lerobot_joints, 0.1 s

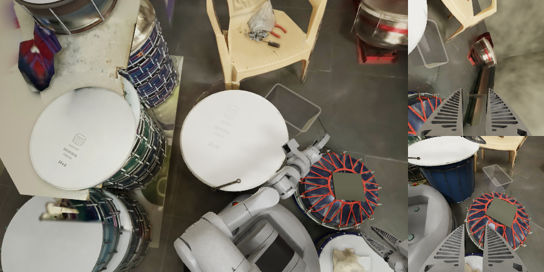R joints 40 -68 -133 -96 48 2 32, 461 -179 113, 14 60 -79, 98 -21 1, 41. L joints 68 4 9 -110 -81 -7 29, 597 202 159, 90 4 -43, 43 -17 89, 53. Base. Camera 62 235 1204, 15 29 -94, 75 -65 -8
{"right_j1.pos": 39.6, "right_j2.pos": -67.8, "right_j3.pos": -133.3, "right_j4.pos": -95.8, "right_j5.pos": 48.4, "right_j6.pos": 2.2, "right_j7.pos": 31.6, "right_grip.pos": 35, "left_j1.pos": 67.5, "left_j2.pos": 4.0, "left_j3.pos": 9.4, "left_j4.pos": -110.2, "left_j5.pos": -81.0, "left_j6.pos": -7.4, "left_j7.pos": 29.3, "left_grip.pos": 44, "forward.pos": 0.0, "left.pos": 0.0, "turn_left.pos": 0.0}

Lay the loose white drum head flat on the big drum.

{"right_j1.pos": 39.6, "right_j2.pos": -67.8, "right_j3.pos": -133.3, "right_j4.pos": -95.8, "right_j5.pos": 48.4, "right_j6.pos": 2.2, "right_j7.pos": 31.6, "right_grip.pos": 36, "left_j1.pos": 67.5, "left_j2.pos": 4.0, "left_j3.pos": 9.4, "left_j4.pos": -110.2, "left_j5.pos": -81.0, "left_j6.pos": -7.4, "left_j7.pos": 29.3, "left_grip.pos": 45, "forward.pos": -4.1, "left.pos": -3.1, "turn_left.pos": 1.2}
